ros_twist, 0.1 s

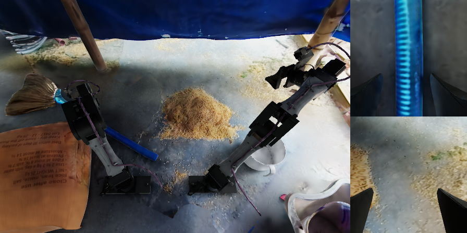R 413 -475 279, 86 42 -28, 43 -90 -1, 87. L 362 466 25, 28 68 -68, 83 -52 -18, 64. Camera -174 -16 867, 53 -1 -85, -1 -100 1

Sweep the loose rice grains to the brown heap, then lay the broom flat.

right_twist: {linear: {x: 0.000, y: 0.000, z: 0.000}, angular: {x: 0.00, y: 0.00, z: 0.00}}
right_gripper: {position: 0.087}
left_twist: {linear: {x: 0.003, y: 0.003, z: 0.000}, angular: {x: 0.04, y: -0.01, z: 0.00}}
left_gripper: {position: 0.063}
